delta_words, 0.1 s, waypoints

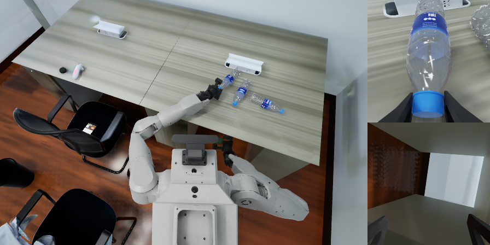R 289 1326 581, 3 39 92, 0 -92 39, 89. L 239 1112 869, 59 44 67, 75 -1 -66, 35. Camera 1142, -1 88 47, 100 2 0

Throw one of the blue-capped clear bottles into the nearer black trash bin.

R right 0 L left 1 tipaway 0 close 35
